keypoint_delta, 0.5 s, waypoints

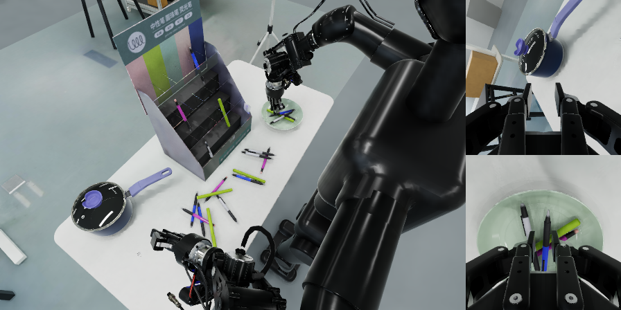R 188 797 766, 13 99 7, -36 -2 93, 23. L -192 656 181, -75 49 44, 61 77 18, 31. Camera 860, 0 84 55, 100 0 0

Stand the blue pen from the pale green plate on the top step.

R493540500506500518512496511 L500500500497497499503504501
